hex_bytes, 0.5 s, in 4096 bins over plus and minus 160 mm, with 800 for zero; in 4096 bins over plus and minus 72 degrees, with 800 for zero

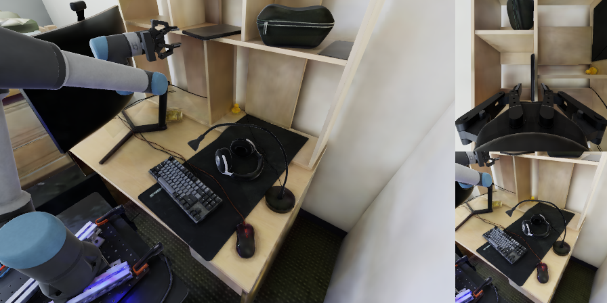R -207 196 910, 76 0 64, 0 100 0, 44. Camera 697, 0 66 75, 100 0 0

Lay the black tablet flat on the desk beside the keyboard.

813816B4B7F67F77FC79D
